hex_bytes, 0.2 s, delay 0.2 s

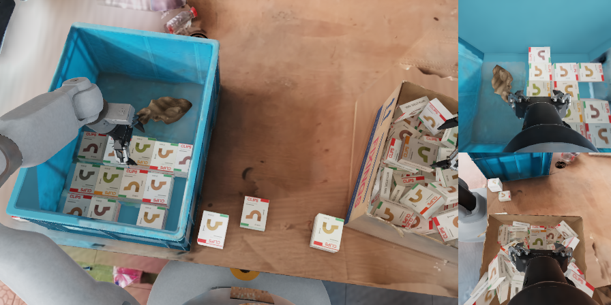R 509 953 361, -32 94 11, 33 0 94, 102. L -255 1106 416, 26 97 -3, -14 0 -99, 101. Camera 1177, 0 94 34, 100 0 0

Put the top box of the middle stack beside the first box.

8008008008008008000097DF7ED859800800800003
